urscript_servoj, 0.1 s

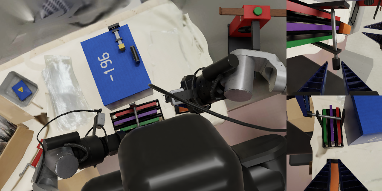R joints -25 -79 38 -137 -80 56 -122, 228 -137 147, 2 54 -84, 100 -4 0, 18. L joints 11 40 -23 -130 76 61 60, 154 11 118, 4 -84 -54, 12 -53 84, 34. Camera 125 9 1110, 16 -5 -99, -30 -95 0
servoj([-0.4449, -1.3828, 0.6592, -2.3956, -1.3959, 0.9800, -2.1251]) # right
rq_move(211) # right
servoj([0.1889, 0.6995, -0.4011, -2.2637, 1.3271, 1.0591, 1.0409]) # left
rq_move(171) # left

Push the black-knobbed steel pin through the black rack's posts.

rq_move(213) # right
servoj([0.1897, 0.6978, -0.4053, -2.2861, 1.3017, 1.0629, 1.0027]) # left
rq_move(170) # left
